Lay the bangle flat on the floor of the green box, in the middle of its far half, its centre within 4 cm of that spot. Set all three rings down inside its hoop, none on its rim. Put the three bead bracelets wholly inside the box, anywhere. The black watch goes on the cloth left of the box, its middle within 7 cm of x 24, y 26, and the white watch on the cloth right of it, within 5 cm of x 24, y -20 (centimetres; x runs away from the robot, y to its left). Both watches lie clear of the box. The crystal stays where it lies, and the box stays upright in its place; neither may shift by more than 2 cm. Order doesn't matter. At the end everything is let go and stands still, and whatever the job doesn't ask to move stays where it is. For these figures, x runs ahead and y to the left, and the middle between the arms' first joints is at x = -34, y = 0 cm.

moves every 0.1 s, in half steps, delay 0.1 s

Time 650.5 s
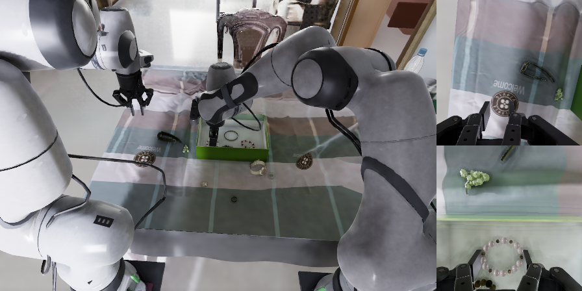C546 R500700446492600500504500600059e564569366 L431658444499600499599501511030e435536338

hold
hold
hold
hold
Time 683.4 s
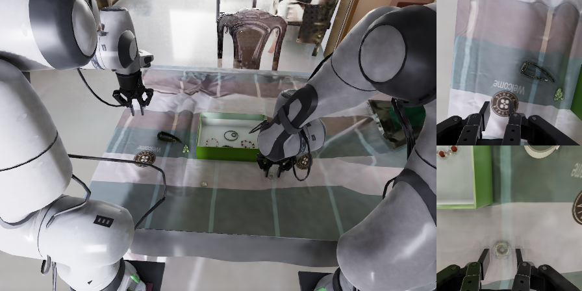C546 R555697405500600500600500494039e577540337 L431658444500600499599500511030e435536338

R498518509
R498516509
R498514509
R496514509
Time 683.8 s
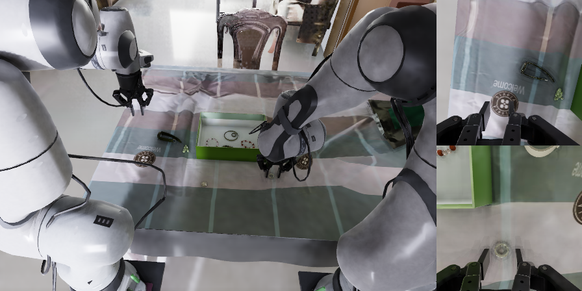C546 R556698405500600500600500494039e577541338 L431658444500600499599500511030e435536338

R496512509
R496510509
R497506507
R499502504
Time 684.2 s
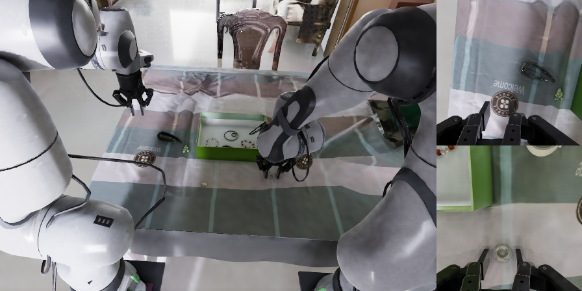C546 R555699406500600500600500494039e577541340 L431658444500600499599500511030e435536338

hold
hold
hold
hold
